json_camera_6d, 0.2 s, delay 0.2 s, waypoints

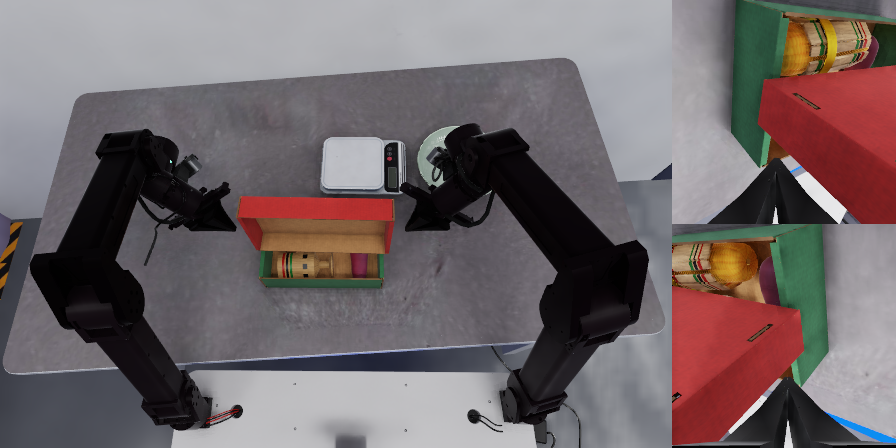R 141 6 793, -56 48 67, 83 38 42, 0. L -206 6 812, 65 46 60, 76 -37 -54, 0. Camera 878, -5 -41 -91
{"right": {"position": [0.141, 0.006, 0.793], "rotation": [0.056, -0.788, 0.613, 0.826, 0.381, 0.416], "gripper": 0.000}, "left": {"position": [-0.206, 0.006, 0.812], "rotation": [0.023, -0.806, 0.592, 0.759, -0.371, -0.535], "gripper": 0.000}}

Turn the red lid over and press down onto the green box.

{"right": {"position": [0.139, 0.007, 0.791], "rotation": [0.044, -0.778, 0.627, 0.819, 0.387, 0.423], "gripper": 0.000}, "left": {"position": [-0.206, 0.006, 0.812], "rotation": [0.023, -0.806, 0.592, 0.759, -0.371, -0.535], "gripper": 0.000}}
